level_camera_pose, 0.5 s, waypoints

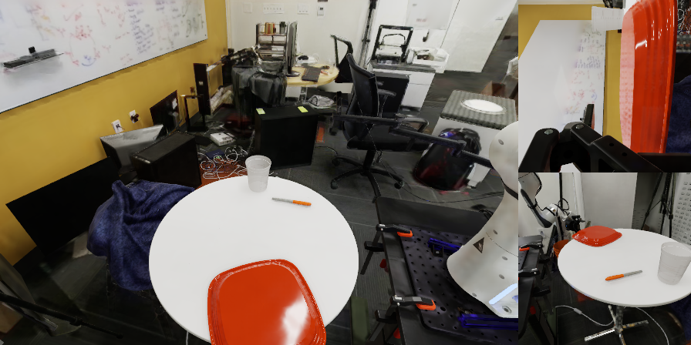R 48 584 187, -27 -2 96, -2 100 2, 87. Camera 601, 1 58 81, 100 -1 0
R512646297473498596498600502087

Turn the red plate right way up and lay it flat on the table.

R512648297472500596500600500088
